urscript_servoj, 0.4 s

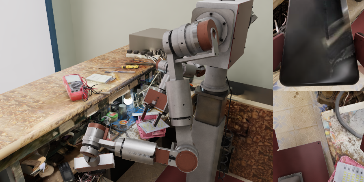R joints 132 -107 -155 -77 35 73 -3, 250 211 158, 13 55 -82, 97 -24 -1, 84. L joints -70 -75 63 -106 -58 82 69, 314 541 58, 37 -49 -79, -75 -66 6, 67. Camera -296 1150 824, 50 -76 -42, -83 -55 0
servoj([2.3067, -1.8719, -2.7042, -1.3437, 0.6049, 1.2798, -0.0479]) # right
rq_move(1) # right
servoj([-1.2247, -1.3040, 1.1030, -1.8438, -1.0147, 1.4388, 1.2041]) # left
rq_move(52) # left

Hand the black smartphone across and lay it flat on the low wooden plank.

servoj([2.3012, -1.8724, -2.7080, -1.3385, 0.6042, 1.2761, -0.0467]) # right
rq_move(0) # right
servoj([-1.4111, -1.6192, 1.0225, -1.7887, -0.7100, 1.2181, 1.0977]) # left
rq_move(90) # left
